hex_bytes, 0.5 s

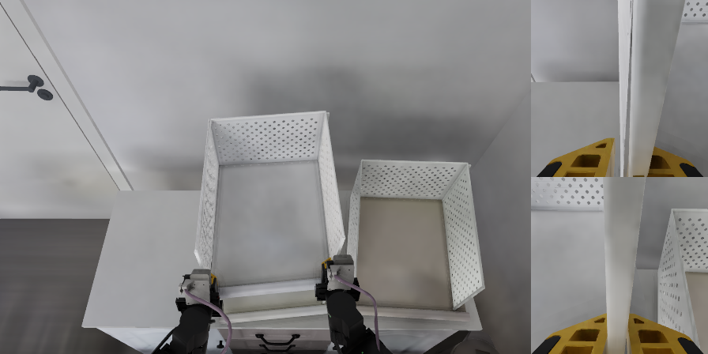R 141 865 349, 0 23 97, 100 -2 0, 6. L -171 870 319, 2 26 97, 100 -1 -2, 6. Camera 1155, -2 82 58, 100 3 0

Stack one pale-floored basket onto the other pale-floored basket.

8067FC800800800800FFF80D7FB800800800800FFF
